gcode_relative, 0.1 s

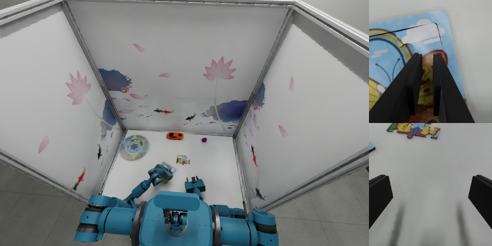R 374 -73 59, 76 19 -63, 25 -97 1, 72. L 427 122 18, 36 -31 -88, -65 -76 0, 10. Camera -83 -29 1294, 65 4 -76, 8 -100 1

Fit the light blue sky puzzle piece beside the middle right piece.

T2 G91 G1 X0.1 Y0.3 Z1.2 A0.0 B0.0 C0.0 S5.0
